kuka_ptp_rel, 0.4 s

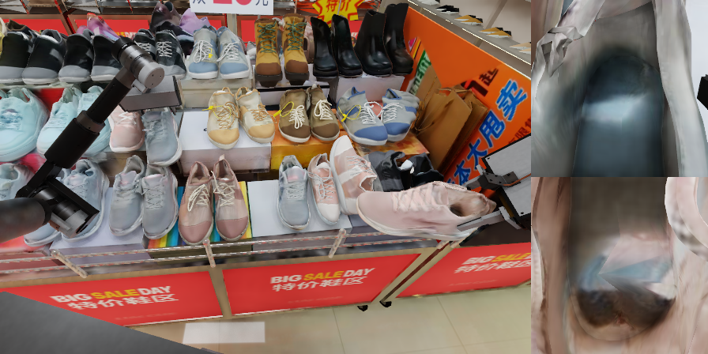R joints 150 -67 -93 -87 72 135 -52, 529 -312 228, -2 51 -86, 100 3 0, 74. L joints -133 -71 121 -101 -10 110 -54, 733 480 189, 48 27 -84, 48 -87 0, 82. Torso joints 530. Base. Head 13 47. Camera 139 16 638, 67 13 -73, 23 -97 3

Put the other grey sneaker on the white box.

R: GRIP(33.3)
L: PTP_REL {A1 0.15, A2 0.03, A3 -0.02, A4 0.26, A5 0.27, A6 -0.36, A7 0.19}
L: GRIP(40.7)
